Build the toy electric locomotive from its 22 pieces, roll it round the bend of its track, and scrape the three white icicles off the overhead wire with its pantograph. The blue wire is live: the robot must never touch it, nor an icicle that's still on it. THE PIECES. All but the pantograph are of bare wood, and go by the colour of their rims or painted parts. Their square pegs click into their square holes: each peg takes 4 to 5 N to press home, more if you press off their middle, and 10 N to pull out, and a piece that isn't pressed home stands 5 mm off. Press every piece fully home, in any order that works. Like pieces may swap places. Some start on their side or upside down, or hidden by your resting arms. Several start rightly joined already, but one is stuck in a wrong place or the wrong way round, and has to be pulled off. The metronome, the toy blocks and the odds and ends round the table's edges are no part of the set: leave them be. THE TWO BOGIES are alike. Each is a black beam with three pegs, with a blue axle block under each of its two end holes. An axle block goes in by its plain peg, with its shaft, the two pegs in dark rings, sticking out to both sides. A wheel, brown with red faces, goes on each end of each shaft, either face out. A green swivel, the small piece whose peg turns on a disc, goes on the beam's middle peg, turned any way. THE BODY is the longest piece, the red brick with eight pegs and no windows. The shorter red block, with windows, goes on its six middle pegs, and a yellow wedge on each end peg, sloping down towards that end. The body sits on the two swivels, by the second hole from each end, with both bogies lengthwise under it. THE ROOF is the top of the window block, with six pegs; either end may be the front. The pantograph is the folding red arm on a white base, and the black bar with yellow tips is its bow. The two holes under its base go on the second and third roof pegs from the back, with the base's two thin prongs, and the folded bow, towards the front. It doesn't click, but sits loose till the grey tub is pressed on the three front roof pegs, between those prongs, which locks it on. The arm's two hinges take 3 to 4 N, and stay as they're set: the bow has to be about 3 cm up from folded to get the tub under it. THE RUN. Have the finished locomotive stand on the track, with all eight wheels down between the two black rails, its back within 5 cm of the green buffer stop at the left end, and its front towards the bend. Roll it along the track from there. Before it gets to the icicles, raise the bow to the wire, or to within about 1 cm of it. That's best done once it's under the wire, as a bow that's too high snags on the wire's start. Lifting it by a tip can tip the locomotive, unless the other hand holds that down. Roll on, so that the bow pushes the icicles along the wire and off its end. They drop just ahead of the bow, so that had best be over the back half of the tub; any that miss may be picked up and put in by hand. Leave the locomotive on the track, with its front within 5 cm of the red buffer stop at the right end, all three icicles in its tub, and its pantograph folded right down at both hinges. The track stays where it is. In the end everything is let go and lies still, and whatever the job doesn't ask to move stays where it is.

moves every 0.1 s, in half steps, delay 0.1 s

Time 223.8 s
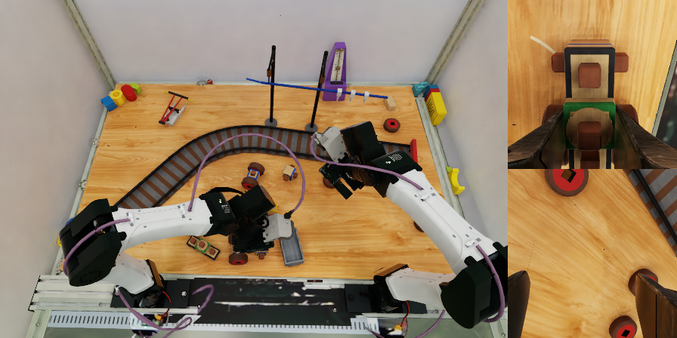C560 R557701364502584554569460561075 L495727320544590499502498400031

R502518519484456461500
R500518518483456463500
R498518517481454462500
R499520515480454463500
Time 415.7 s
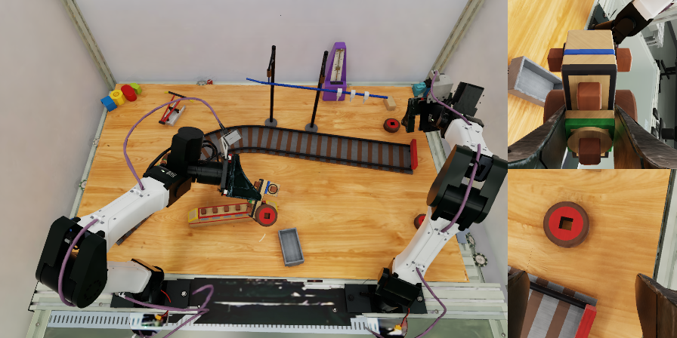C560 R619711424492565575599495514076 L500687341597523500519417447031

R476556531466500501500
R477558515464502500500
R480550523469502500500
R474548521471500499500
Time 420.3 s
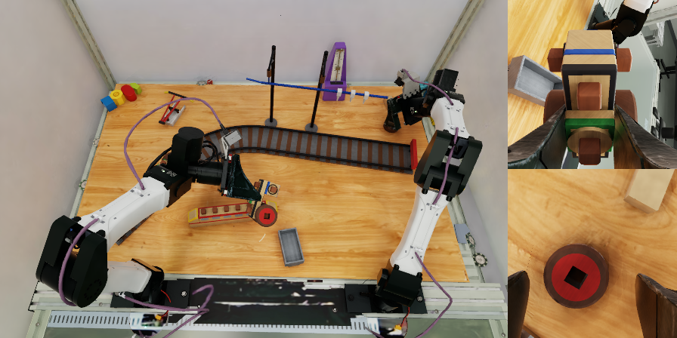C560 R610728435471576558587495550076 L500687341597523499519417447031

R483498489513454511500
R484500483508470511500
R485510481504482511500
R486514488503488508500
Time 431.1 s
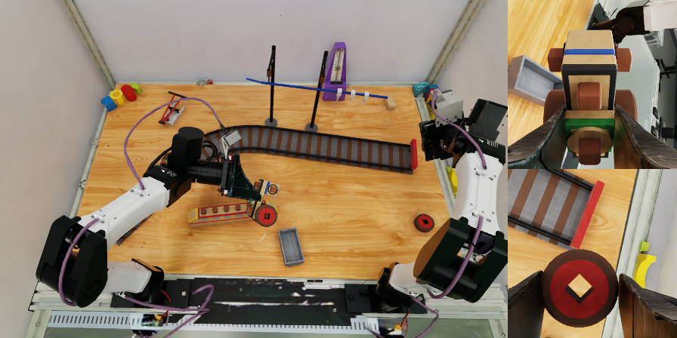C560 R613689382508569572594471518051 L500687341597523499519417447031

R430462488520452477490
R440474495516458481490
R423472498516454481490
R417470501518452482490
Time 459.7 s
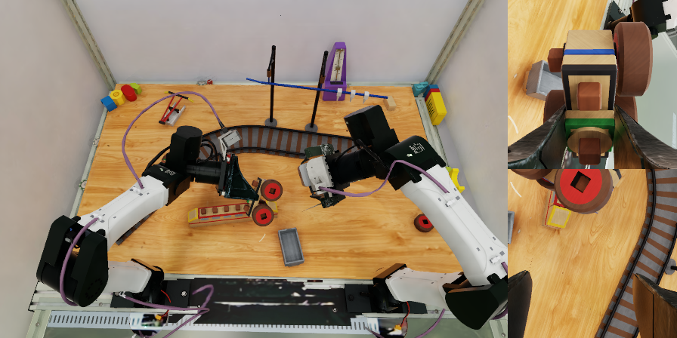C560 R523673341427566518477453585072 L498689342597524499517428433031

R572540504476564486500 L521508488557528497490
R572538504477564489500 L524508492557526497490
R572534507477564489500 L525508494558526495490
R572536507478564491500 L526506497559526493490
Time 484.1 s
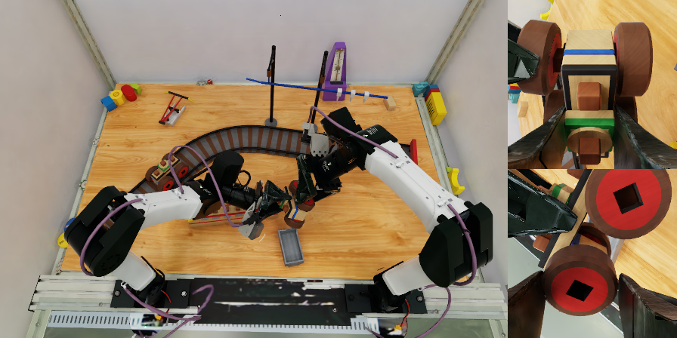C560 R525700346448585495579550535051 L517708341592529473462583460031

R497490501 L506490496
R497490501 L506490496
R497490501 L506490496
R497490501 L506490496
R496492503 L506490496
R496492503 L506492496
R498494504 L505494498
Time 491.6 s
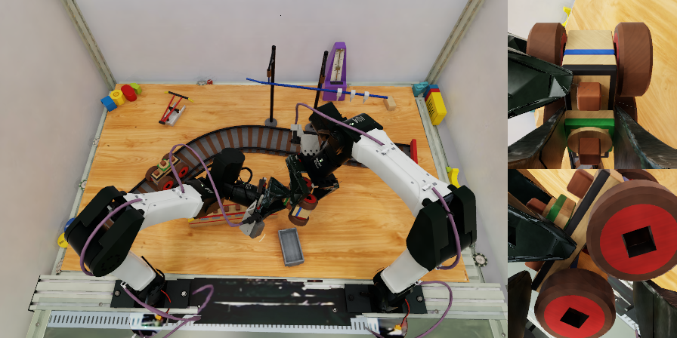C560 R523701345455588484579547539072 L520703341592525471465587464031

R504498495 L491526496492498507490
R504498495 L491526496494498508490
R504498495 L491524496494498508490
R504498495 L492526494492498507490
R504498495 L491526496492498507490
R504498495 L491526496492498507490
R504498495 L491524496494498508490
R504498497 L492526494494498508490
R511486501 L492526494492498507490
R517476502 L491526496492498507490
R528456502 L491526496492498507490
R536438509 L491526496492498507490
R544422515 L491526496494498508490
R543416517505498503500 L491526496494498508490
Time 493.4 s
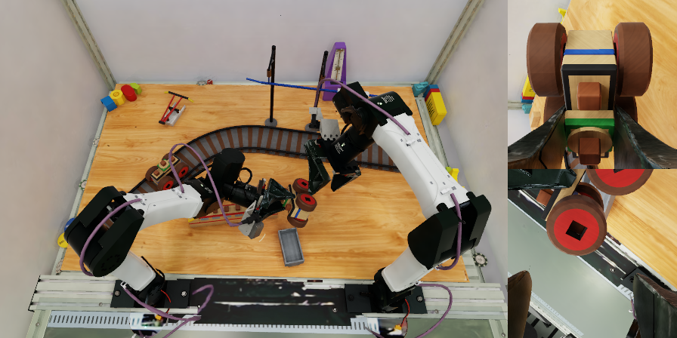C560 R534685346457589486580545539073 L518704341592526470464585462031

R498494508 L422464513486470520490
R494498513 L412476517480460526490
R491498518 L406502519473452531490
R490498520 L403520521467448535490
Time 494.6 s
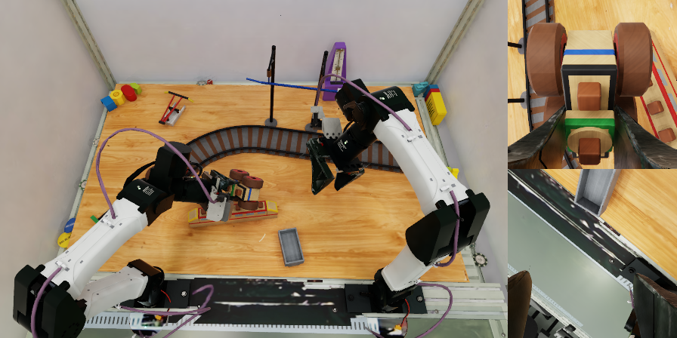C560 R535684346458589483580545539073 L484694345587547511475563426031

R495496506 L394530508463444531490
R494494504 L392528507463444531490
R494494504 L391524504463444531490
R494494504 L390522502463446531490
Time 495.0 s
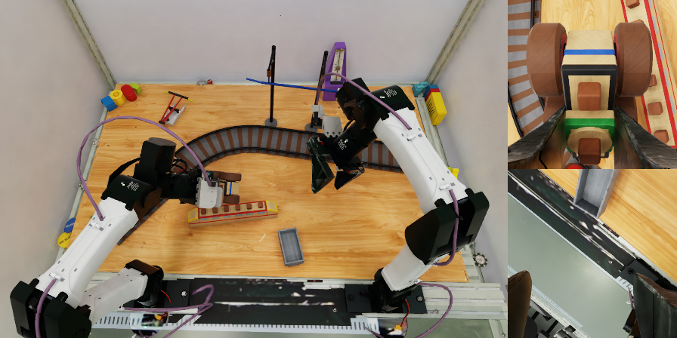C560 R535684346458589483580545539073 L471694348578558524488551415031

R494494504 L391522500462446528490
R494494504 L389526499460446527490
R494494504 L390532497457446528490
R494496504 L390530493455446527490
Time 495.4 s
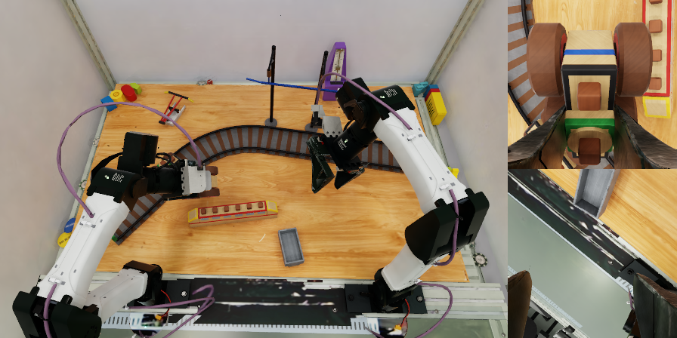C560 R535684346458589483580545539073 L458693350566568533505540408031

R493496501 L391526491456448525490
R496498500 L390524488456448525490
R496498500 L391524486456448525490
R496498500 L392524485455450524490
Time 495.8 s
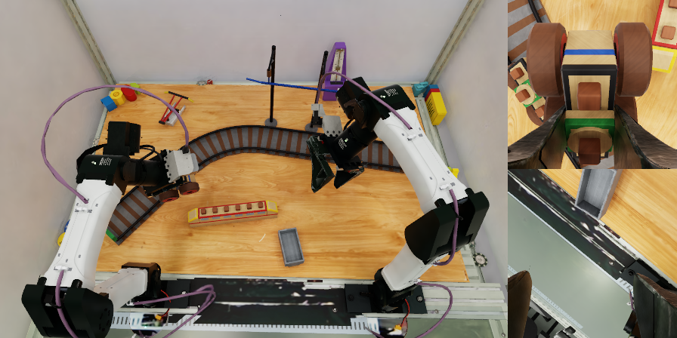C560 R534684346457589484580546539073 L444693353552578536524528407031

R496498500 L391522482455450524490
R496498500 L390520479453448524490
R496498500 L391520477454448522490
R497498501 L392522474452450521490
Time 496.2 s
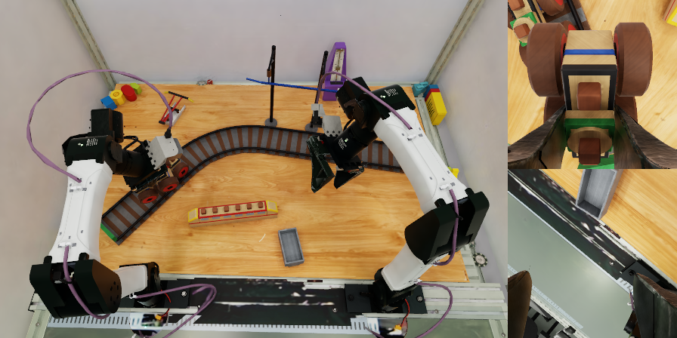C560 R534683346457589483580546539073 L431694355537586535543517411031

R497500501 L393530472450450520490
L394538470450450520490
L405558467454456517490
L417574466456460516490
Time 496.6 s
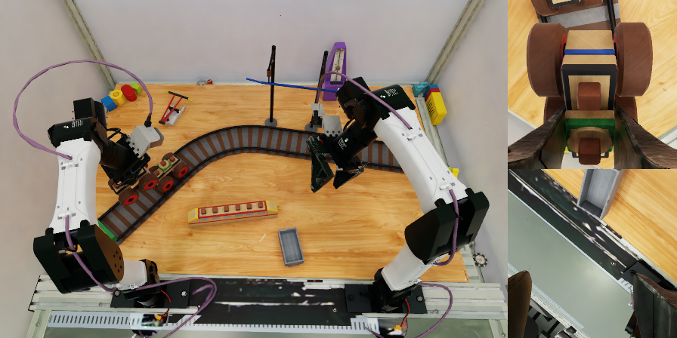C560 R534683346456588483579547539073 L417696358525593528560507421031

L432576466462468515490
L451582467468476511490
L468580466473482509490
L479572465478488509490
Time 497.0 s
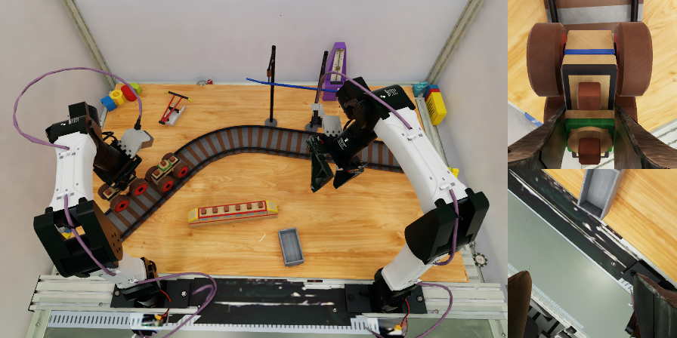C560 R534683346456588483579547539073 L409705358519596521570502428031

L483562467480490508490
L484548470483490507490
L485544471481490506490
L487542467481492506490
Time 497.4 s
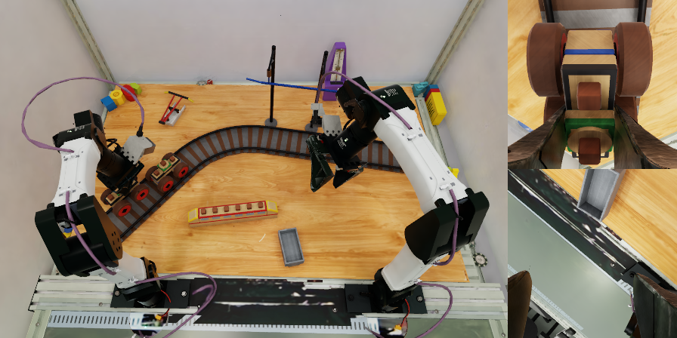C560 R534683347456588484579547539073 L408711358518596521571502429031

L486542464479492506490
L488544461479492506490
L488542461479492506490
L488542461479492506490
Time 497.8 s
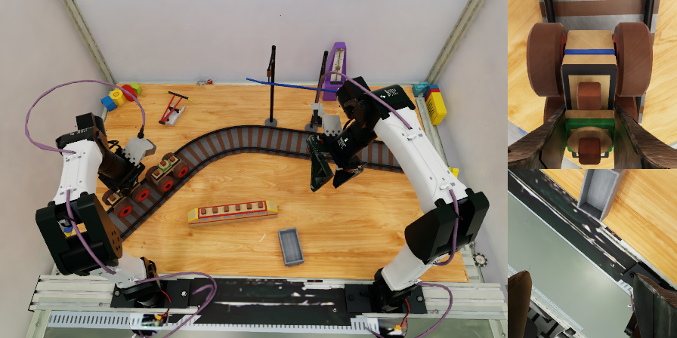C560 R534683347456588484579547539073 L408714358518596521571503429031

L488536461479492506490
L488530461479492506490
L489526459478492505490
L489526459478492505490
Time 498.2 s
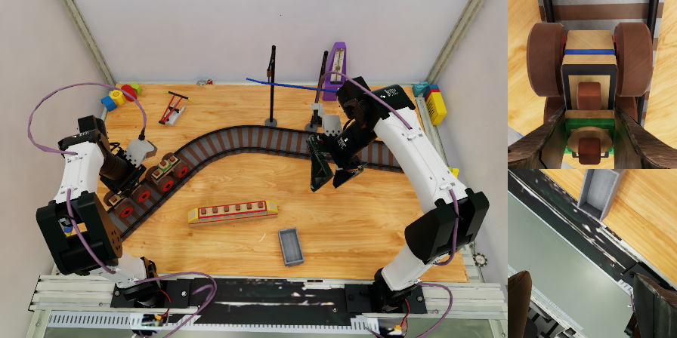C560 R534683347456588484579547539073 L408716359517596522571503429031

L490526457478492505490
L490524457478492505490
L491524455478492505490
L491524455478492505490
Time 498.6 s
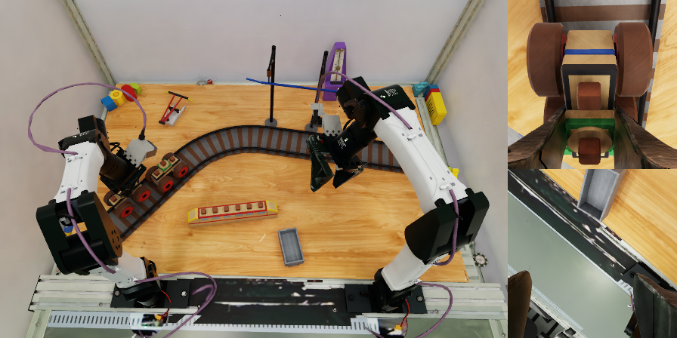C560 R534683347456588484579547539073 L408716359517596522571503429031

L491524455478492505490
L491522455478492505490
L491522455478492505490
L491522455478492505490
L491522455478492505490
L491522455478492505490
L492520458478492505490
L494516466483494503490
L498508477488496501490
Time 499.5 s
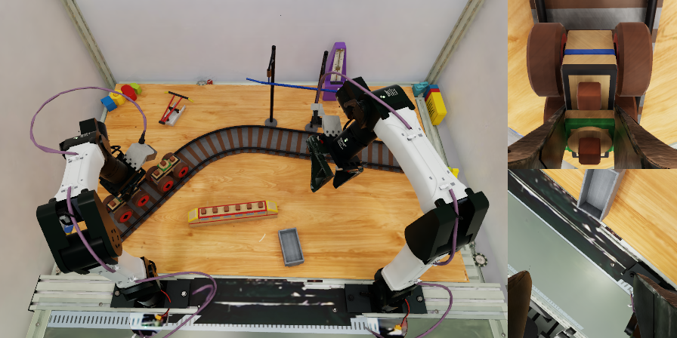C560 R534683347456588484579547539073 L407718356515597517573500431031

L500502487493498501490
L501500489
L500500491
L502500492
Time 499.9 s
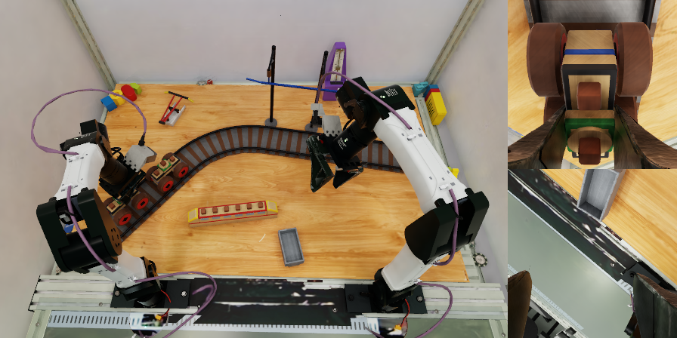C560 R534683347456588484579547539073 L406719355514598515573500432031

L502500492
L501500494
L501500494
L501500494
L501500494
L501506494
L500510496
L500516496
L500520496
L499522497
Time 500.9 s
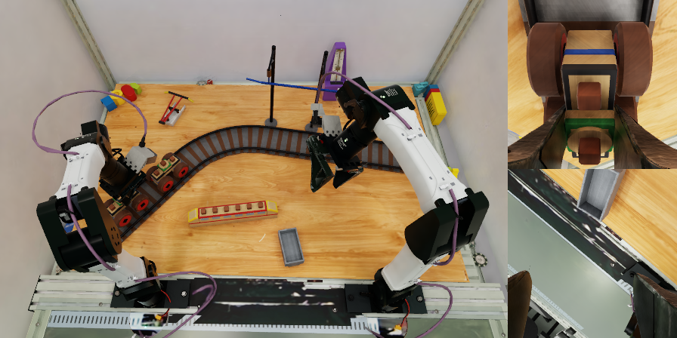C560 R534683347456588484579547539073 L406720354515598513573498432031

L498520504
L496520507
L496518507
L496514507
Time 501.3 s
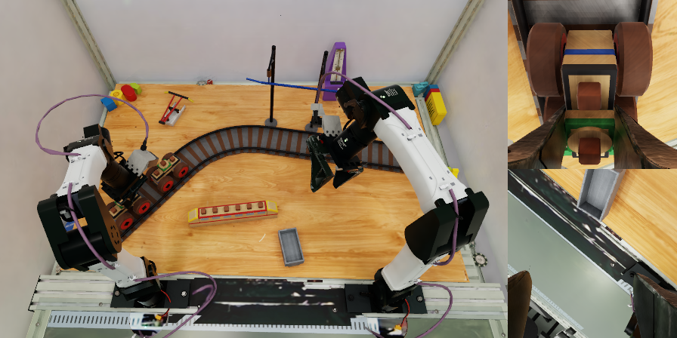C560 R534683347456588484579547539073 L406723353515598512573497432031

L498510504
L498506504
L498504504
L498504504
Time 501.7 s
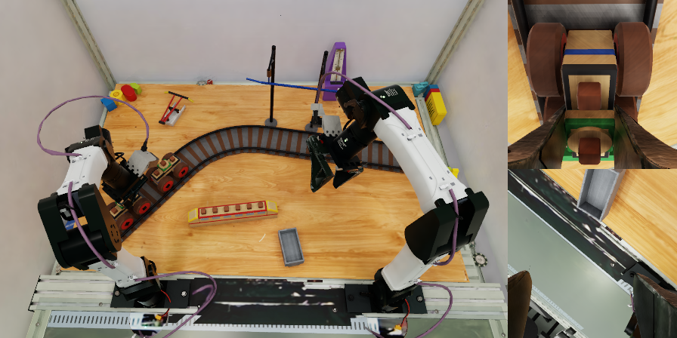C560 R534683347456588484579547539073 L406724354515598512573497432031

L499504502
hold
hold
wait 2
L499502502503500499525
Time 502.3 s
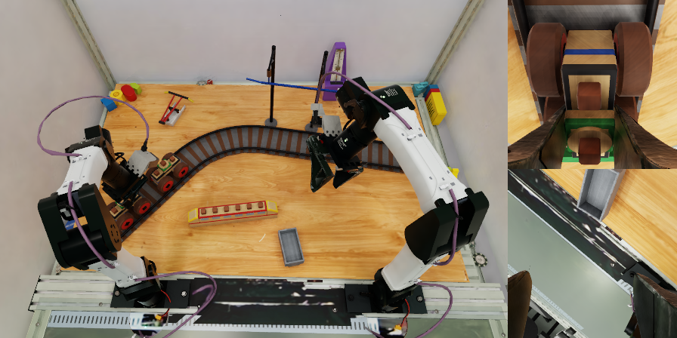C560 R534683347456588484579547539073 L406724354514598512573498432031

L499502502503500499525
L499500502503500499522
hold
hold
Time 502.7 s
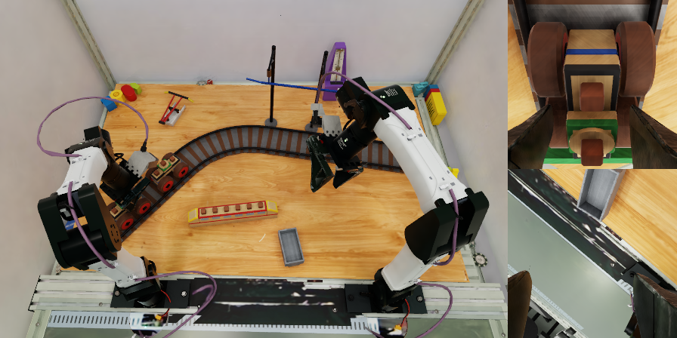C560 R534683347456588484579547539073 L406725354514598513574498433055

hold
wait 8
L502482501
L500468500
L502442501
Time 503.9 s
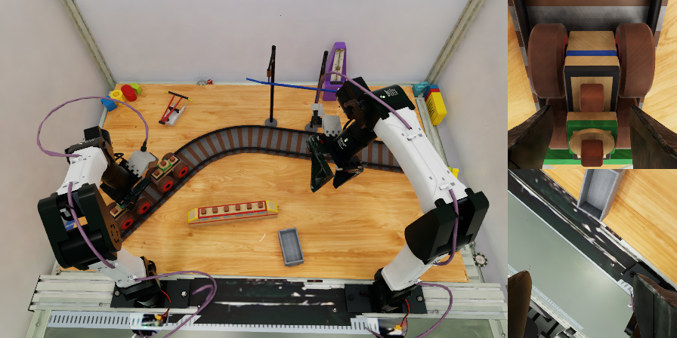C560 R534683347456588484579547539073 L406725354515598513574498433055

L502420505
L526422515502510501500
L555434520498518499500
L570454517496522500500
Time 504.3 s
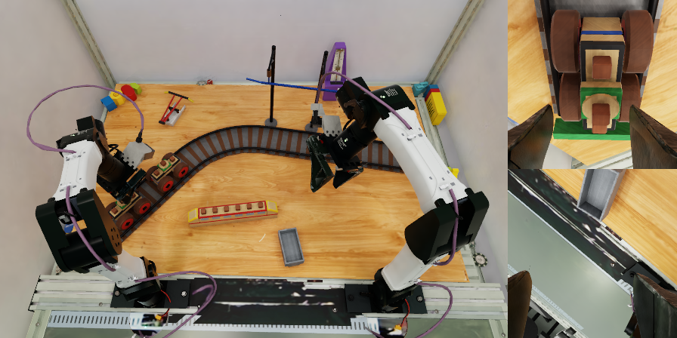C560 R534683347456588484579547539073 L406715356514598516573501432055

L585470517494522499500
L586482516494520499500
L589486519494520499500
L591492518496520500500
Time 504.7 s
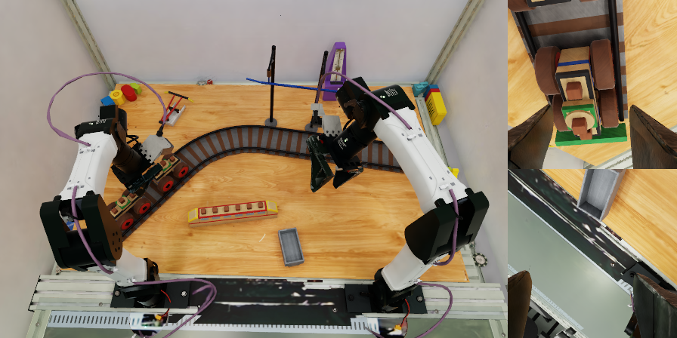C560 R534683347456588484579547539073 L419710359517598513562500421055

L592496516495520502500
L592502512495518502500
L594500508496518503500
L591500505498518504500
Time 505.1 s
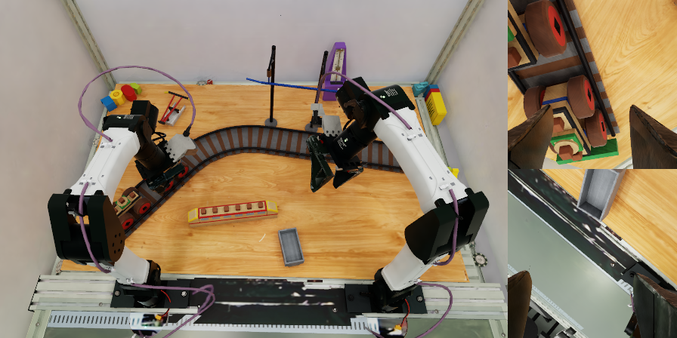C560 R534683347456588484579547539073 L433710360519598509549498413055

L592500503498518504500
L591500500500518504500
L591500496500516504500
L590502493502516505500
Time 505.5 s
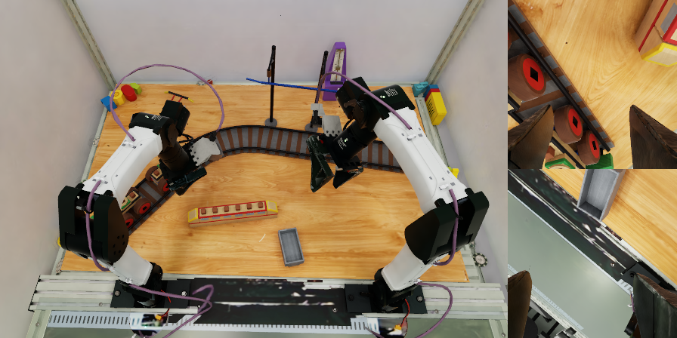C560 R534683347456588484579547539073 L448710358521598504537496407055

L588500490502516505500
L588502488504516506500
L588502485505516504500
L587508478505516504500
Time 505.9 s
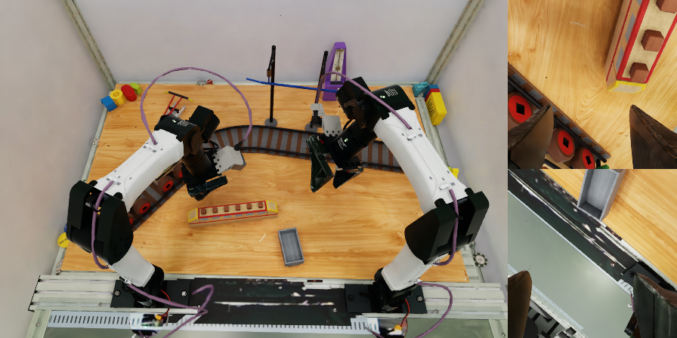C560 R534683347456588484579547539073 L461710354521598501525496403055

L586510475505516503500
L581512475505516503500
L560510487505508503500
L546520492505506504500
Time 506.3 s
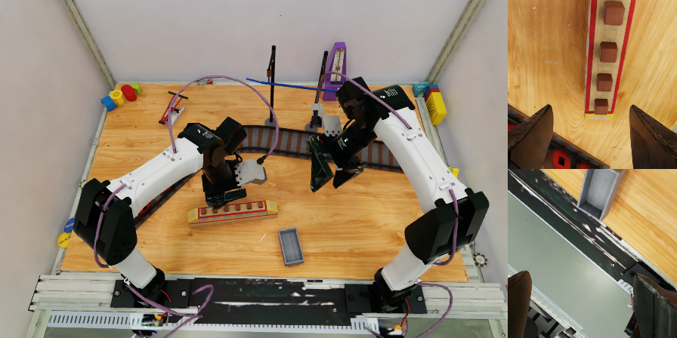C560 R534683347456588484579547539073 L473711347521598498512496401055

L538526496505502504500
L538530494506504505500
L536534491505504504500
L522530495505502504500
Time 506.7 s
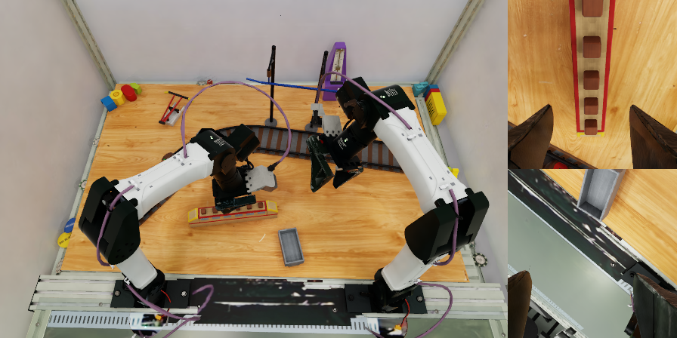C560 R534683347456588484579547539073 L479713345521598498508496400055

L513532502504498506500
L505530507504496506500
L505534507504498506500
L505534504502498505500
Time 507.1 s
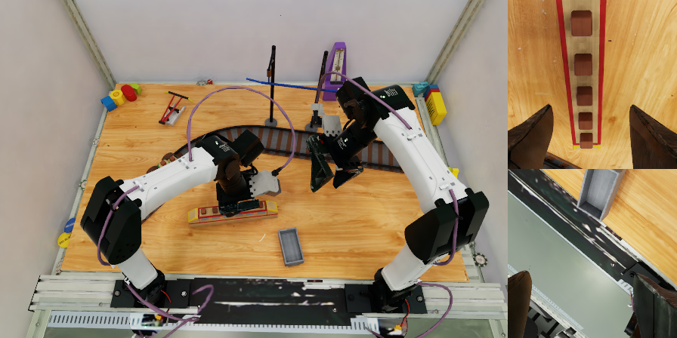C560 R534683347456588484579547539073 L480716344521598498507497400055

L505534504502498505500
L506534505502498505500
L506528505505498504500
L505524504502498505500
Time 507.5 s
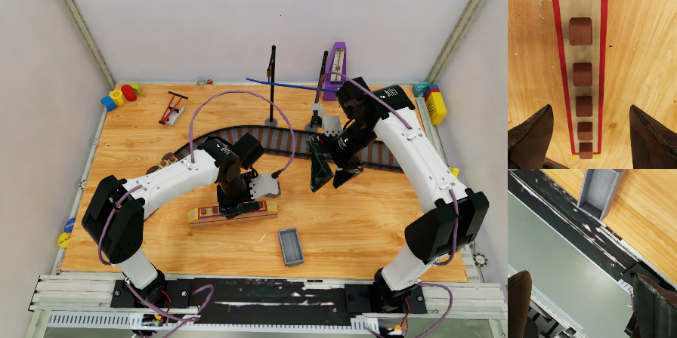C560 R534683347456588484579547539073 L480719344521598498507497400055

L505518504503498504500
L505514504503498504500
L505514504502498505500
L503514504502498505500
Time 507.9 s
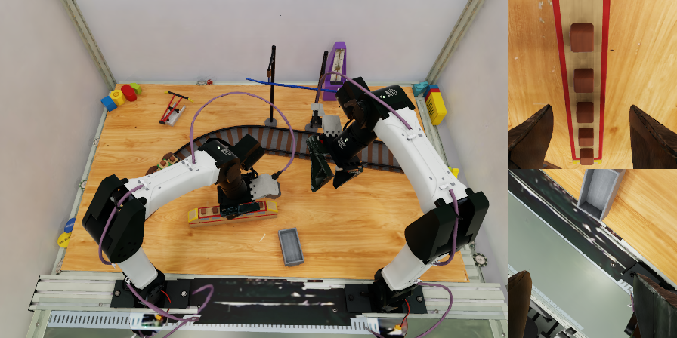C560 R534683347456588484579547539073 L481720344521598499507497400055

L503512504502498505500
L503512504502498505500
L503512504502498505500
L503512504502498505500
L503512504502498505500
L503512504502498505500
L502508501
hold
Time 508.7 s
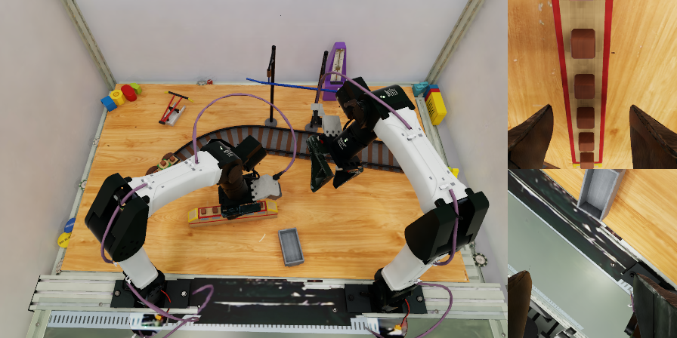C560 R534683347456588484579547539073 L481721344520598499508497400055

hold
hold
hold
L501514503
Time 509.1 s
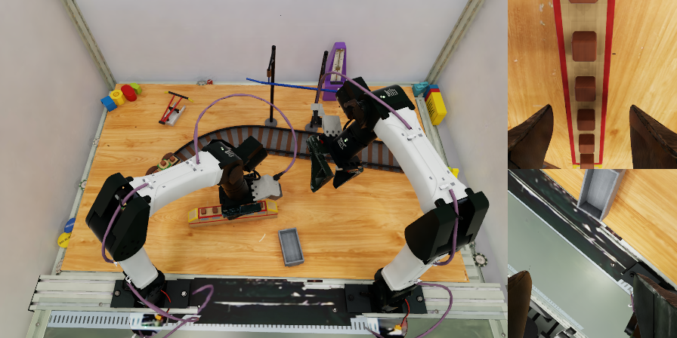C560 R534683347456588484579547539073 L481721344519598499508498400055

L503524504
L503532504
L503526504
L503522504
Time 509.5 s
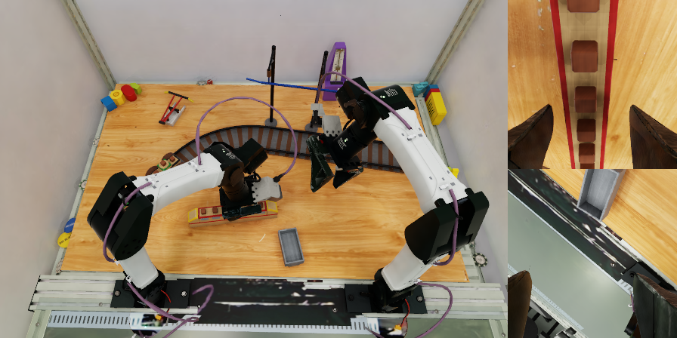C560 R534683347456588484579547539073 L481724345519598499508498400055

L504518506503502499500
L503520504
L503522504
L503522504
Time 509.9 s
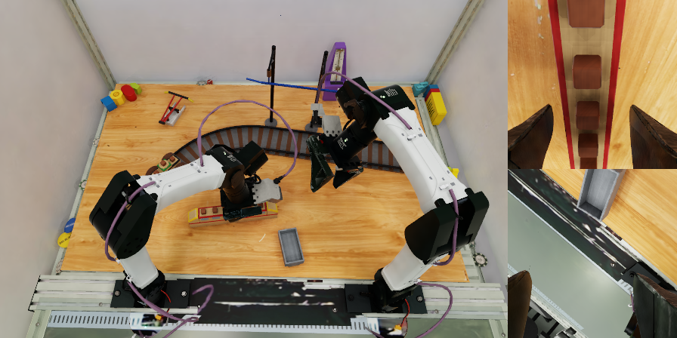C560 R534683347456588484579547539073 L481727345519598500508498400055

L503520504
L503514504
L501508503
L501504503
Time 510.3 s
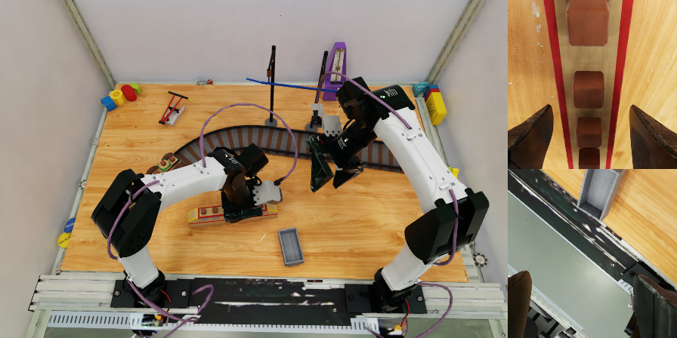C560 R534683347456588484579547539073 L482729345519598500508499400055

hold
hold
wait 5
L498500499499500502463
L498500499501500503463
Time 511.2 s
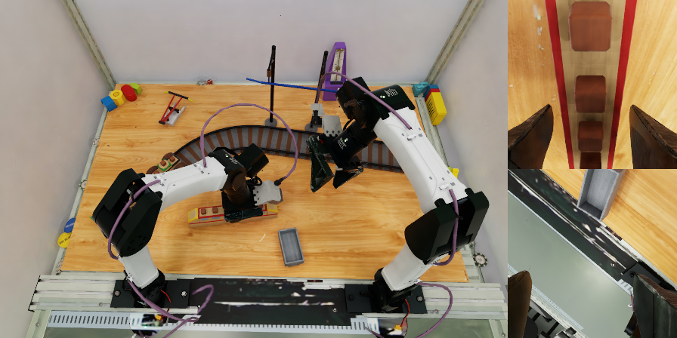C560 R534683347456588484579547539073 L482730345519598500508499400051

L498500499499500502472
L499500502502500501488
L500500500502500501488
L500500500502500501488
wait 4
L500484500
L500468500
L492444503
L487420505500496500490
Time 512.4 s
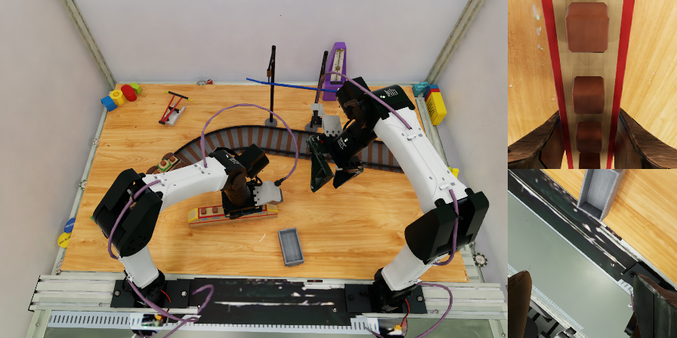C560 R534683347456588484579547539073 L482730345518598500508499400032

R488500501505498498500 L466406515502488496490
R479502501508496497500 L447400521504482493490
R471502504513496495500 L432404525504476491490
R461506507519494494500 L421408526504474491490
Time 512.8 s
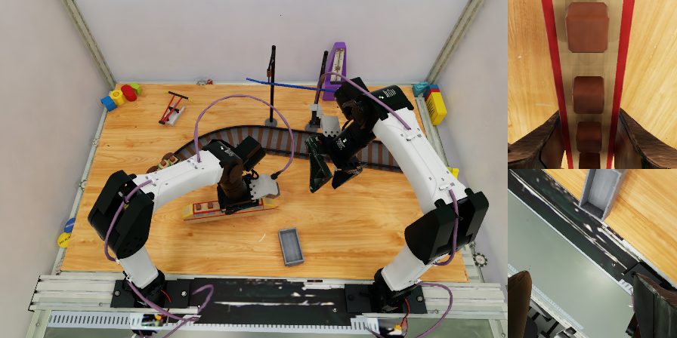C560 R532683346456588483579547540073 L477722347517599501513498401032

R456508512524494492500 L421416524504474491490
R452510516526494488500 L421422524506474492490
R465510521522498491500 L446434516506482492490
R459510524527498491500 L445434517506484492490
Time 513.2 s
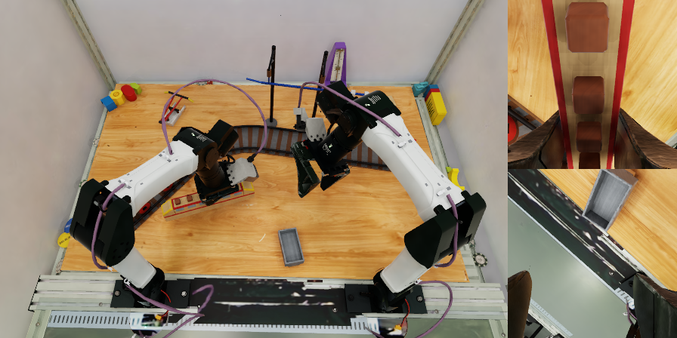C560 R525684344459590487577542548073 L465715351516599503528499404032

R450510529531498491500 L441434520507482490490
R435512528538496490500 L428430525507478490490
R445508526530498493500 L441436520509480491490
R444508533534502494500 L445434517509482491490
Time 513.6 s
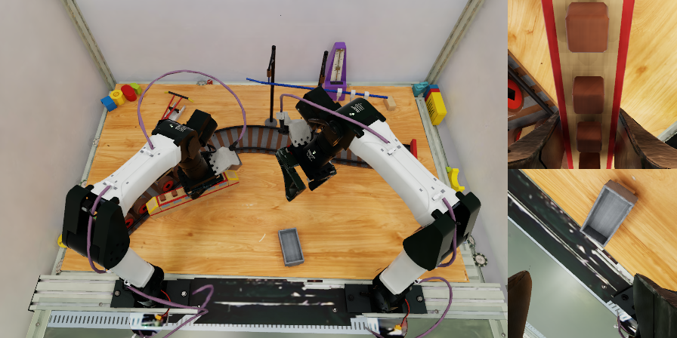C560 R518685343463593494575533557073 L455710354516599506539499408032

R441510538536504495500 L443434516509482491490
R426512537540502495500 L429430521510478489490
R436510531533500496500 L442436518509482491490
R433514536535502497500 L444436515511484492490
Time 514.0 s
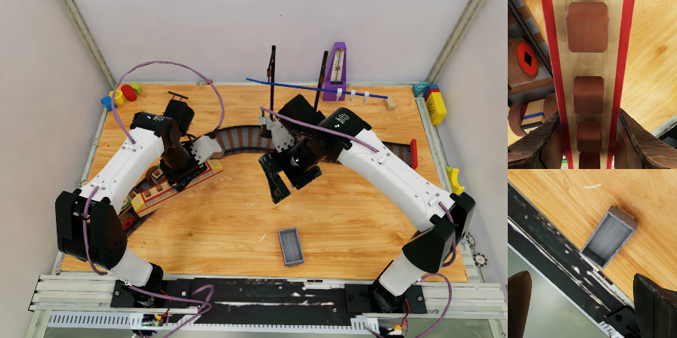C560 R509684343464593505573524563073 L445706357516598509549500413032

R431516542535504497500 L444436515509484491490
R416520543541504498500 L430432519512478490490
R429520536532502498500 L441440516511480492490
R425516539535504502500 L443446516510482494490
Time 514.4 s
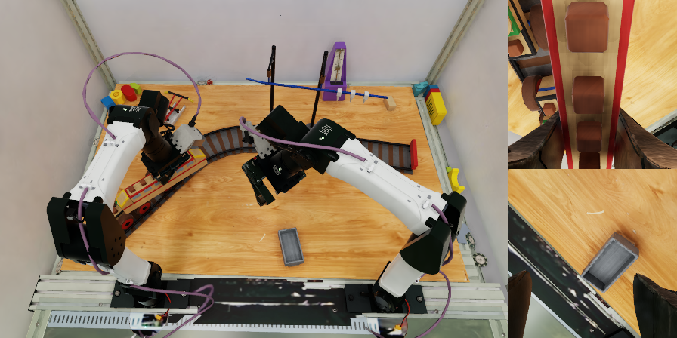C560 R500685343464592516571516569073 L435700361516598514559502419032

R423514543537506502500 L442452514508482493490
R408516542542506505500 L429448523508478493490
R422516535534506503500 L441458520508482493490
R417516537536508509500 L455478518505486494490
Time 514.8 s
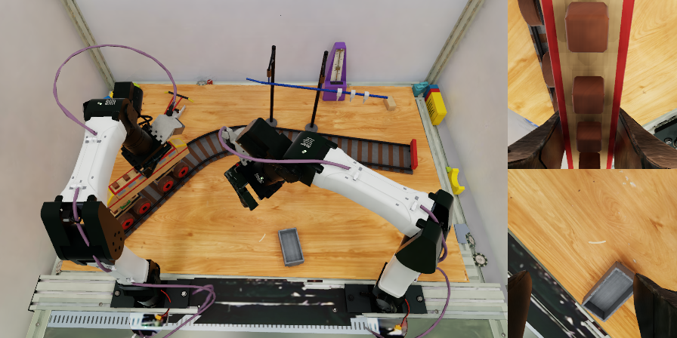C560 R491686343463589527569507572073 L425696364514597518568504427032

R412512544539510510500 L467498513505490494490
R404510542542508514500 L468504515505490494490
R388510537543508517500 L471514517507492495490
R386510537544508519500 L485524517507496495490
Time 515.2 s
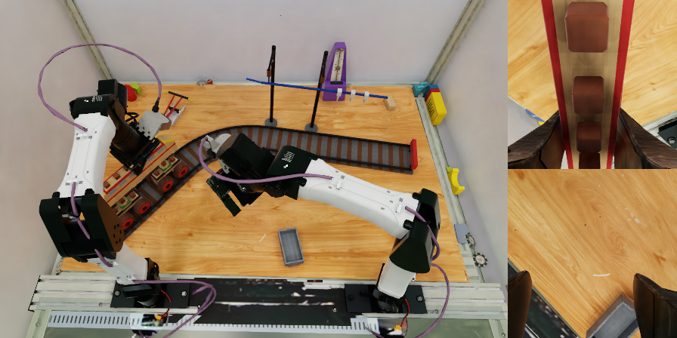C560 R480688344460583537567500574073 L419696365513597519573504431032

R388504541543510521500 L499530515507500495490
R387502540544512524500 L502516514507500495490
R385500539542512527500 L501502516510500494490
R386498537541512529500 L501490516512500495490
